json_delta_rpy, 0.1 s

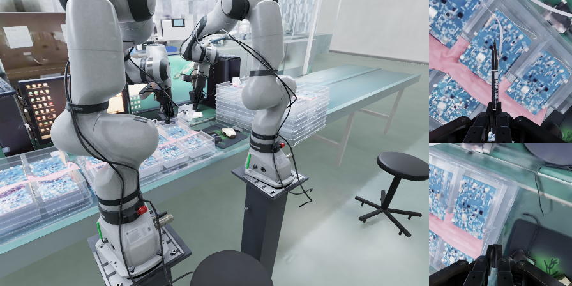R 502 -293 164, -14 33 -93, 35 -87 -36, 10. L 422 -80 168, 6 -10 -99, 64 -76 11, 9. Camera -581 424 647, 69 -54 -48, -62 -79 1

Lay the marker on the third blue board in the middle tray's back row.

{"right": {"position": {"x": -0.3, "y": -11.9, "z": -4.8}, "rotation": {"roll": -1.7, "pitch": -0.7, "yaw": -0.2}, "grip": 0.00}, "left": {"position": {"x": 4.3, "y": 4.8, "z": -4.6}, "rotation": {"roll": 0.5, "pitch": 0.6, "yaw": 0.8}, "grip": 0.00}}
